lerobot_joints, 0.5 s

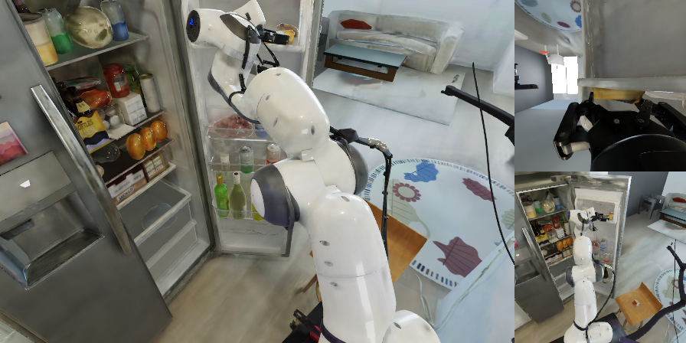R joints -16 37 -6 -46 -68 114 74, 702 -466 1495, 11 -96 -26, 99 11 2, 87. Camera 33 238 1756, 55 -51 -66, -68 -74 0
{"j1.pos": -16.4, "j2.pos": 36.7, "j3.pos": -5.9, "j4.pos": -45.9, "j5.pos": -67.7, "j6.pos": 114.1, "j7.pos": 74.4, "grip.pos": 99}

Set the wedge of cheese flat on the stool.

{"j1.pos": -16.6, "j2.pos": 37.7, "j3.pos": -4.8, "j4.pos": -43.7, "j5.pos": -66.6, "j6.pos": 111.4, "j7.pos": 72.0, "grip.pos": 99}
